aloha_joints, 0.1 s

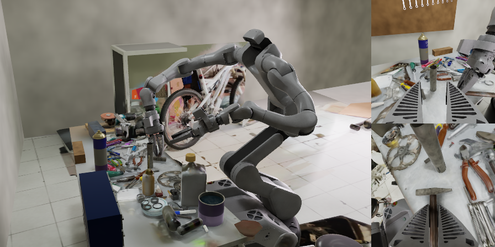R joints 22 -32 -85 -70 52 -56 45, 549 -42 28, -4 46 -89, 83 -48 -29, 19. L joints 69 54 6 -145 -59 37 26, 510 103 167, 82 -37 -44, -42 -91 -1, 59. Camera 1030 1679 855, -33 -88 -34, -94 35 0
[1.205, 0.947, 0.100, -2.532, -1.034, 0.646, 0.452, 0.49, 0.388, -0.559, -1.491, -1.221, 0.910, -0.971, 0.785, 0.16]

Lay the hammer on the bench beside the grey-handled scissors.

[1.205, 0.947, 0.100, -2.532, -1.034, 0.646, 0.452, 0.50, 0.385, -0.560, -1.491, -1.225, 0.910, -0.966, 0.784, 0.02]
